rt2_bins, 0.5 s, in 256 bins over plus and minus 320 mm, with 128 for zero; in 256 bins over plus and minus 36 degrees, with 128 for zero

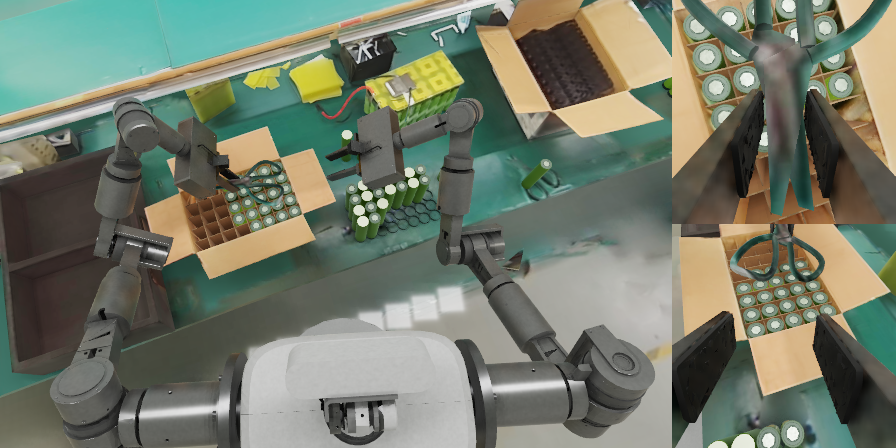R 512 6 317, 0 81 -59, 100 0 -1, 46. L 514 258 253, -7 -42 -91, -99 -4 9, 23. Camera 38 23 1234, 34 -2 -94, -6 -100 0

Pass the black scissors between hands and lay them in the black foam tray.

0 128 128 128 128 128 128 133 103 215 111 114 132 142 255
